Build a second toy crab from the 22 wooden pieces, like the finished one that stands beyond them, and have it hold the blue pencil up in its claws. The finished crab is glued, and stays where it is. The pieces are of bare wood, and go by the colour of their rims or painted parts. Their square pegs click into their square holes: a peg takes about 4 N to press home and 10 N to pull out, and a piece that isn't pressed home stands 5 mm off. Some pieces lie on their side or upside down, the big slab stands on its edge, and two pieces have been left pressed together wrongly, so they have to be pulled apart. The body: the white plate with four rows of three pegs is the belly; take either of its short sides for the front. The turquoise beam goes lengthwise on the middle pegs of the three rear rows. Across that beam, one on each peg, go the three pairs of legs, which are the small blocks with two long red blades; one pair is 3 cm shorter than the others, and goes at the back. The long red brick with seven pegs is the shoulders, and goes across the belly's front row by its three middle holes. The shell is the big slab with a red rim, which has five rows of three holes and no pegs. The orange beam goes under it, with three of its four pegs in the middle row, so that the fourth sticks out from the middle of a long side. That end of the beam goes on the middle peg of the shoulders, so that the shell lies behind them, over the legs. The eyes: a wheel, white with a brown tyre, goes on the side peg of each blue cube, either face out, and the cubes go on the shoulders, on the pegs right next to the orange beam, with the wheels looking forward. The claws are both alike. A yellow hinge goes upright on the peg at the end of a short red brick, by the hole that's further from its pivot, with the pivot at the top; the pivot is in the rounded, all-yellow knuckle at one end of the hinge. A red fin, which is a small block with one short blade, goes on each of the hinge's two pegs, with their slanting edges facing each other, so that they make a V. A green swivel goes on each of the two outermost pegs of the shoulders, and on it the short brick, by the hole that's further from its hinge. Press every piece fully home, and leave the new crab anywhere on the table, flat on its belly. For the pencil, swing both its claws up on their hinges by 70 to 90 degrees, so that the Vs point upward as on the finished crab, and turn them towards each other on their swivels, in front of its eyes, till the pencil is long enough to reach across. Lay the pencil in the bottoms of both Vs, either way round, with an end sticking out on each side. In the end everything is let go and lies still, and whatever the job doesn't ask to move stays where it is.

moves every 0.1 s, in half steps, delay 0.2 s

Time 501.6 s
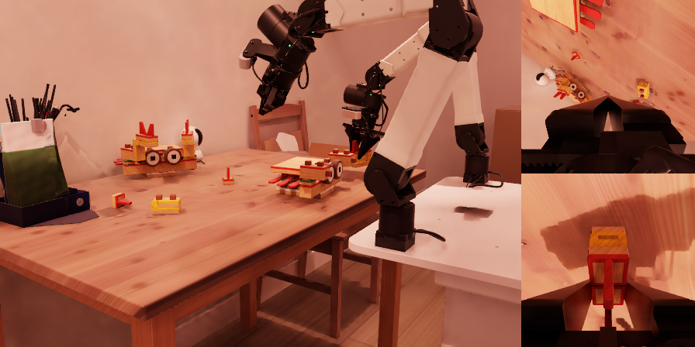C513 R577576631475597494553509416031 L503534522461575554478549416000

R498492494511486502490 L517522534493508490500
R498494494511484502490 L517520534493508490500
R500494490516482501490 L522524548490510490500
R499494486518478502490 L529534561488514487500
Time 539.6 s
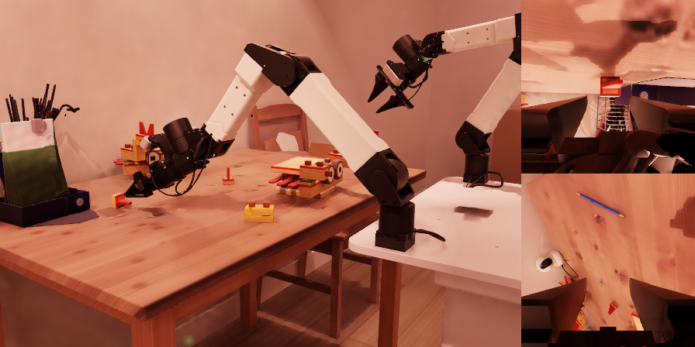C513 R589538637439571536543567439046 L425583538417549528469501405053

L500504503
L500504503
L500504503
hold
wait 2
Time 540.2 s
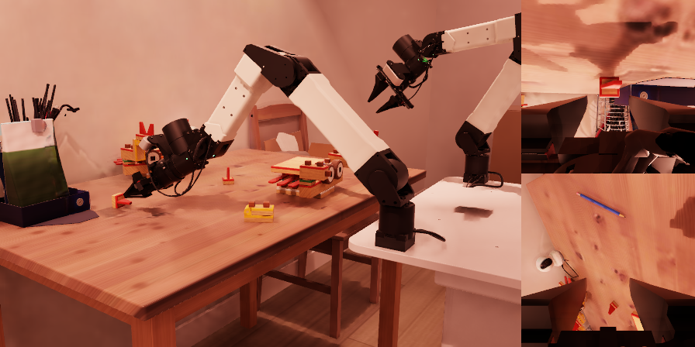C513 R589538637439571536543567439046 L424583538417549528469501405053

L480514507
L461528514
L461532511
L471528508
L481516508
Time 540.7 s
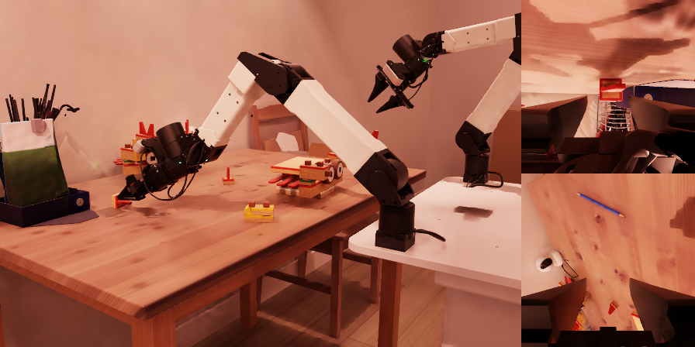C513 R589538637439571536543567439046 L419586540417548528468501405053

L489512505
L496508501
L500506500
L502504499499502498466
